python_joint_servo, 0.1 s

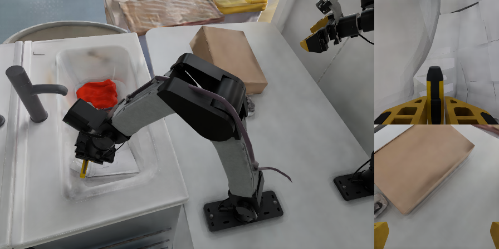R joints -3 92 77 -38 -32 -33, 417 -125 214, 55 51 -66, 67 -74 -2, 94. L joints 57 115 64 -9 -2 72, 241 576 -6, 23 43 -87, -20 -85 -48, 13. Camera -169 448 670, 56 -21 -80, -23 -97 9
right.servo_j([-0.044, 1.601, 1.352, -0.656, -0.552, -0.572])
right.gripper.move(0.094)
left.servo_j([0.986, 2.014, 1.113, -0.161, -0.033, 1.261])
left.gripper.move(0.013)

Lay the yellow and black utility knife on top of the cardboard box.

left.servo_j([0.986, 1.951, 1.076, -0.189, -0.032, 1.262])
left.gripper.move(0.006)
